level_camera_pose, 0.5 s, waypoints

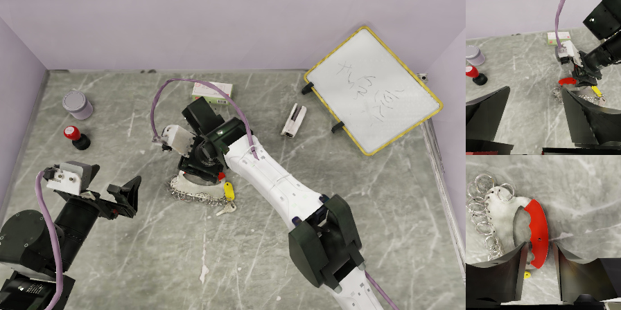R -74 729 280, -44 89 11, 23 0 97, 42. L -243 567 207, 26 17 95, 96 -3 -26, 91. Camera 746, -1 92 40, 100 1 0
R481682320456589511523500597042 L439642302526517595596497474091

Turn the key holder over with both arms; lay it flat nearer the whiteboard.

R482677319456589511524500597000
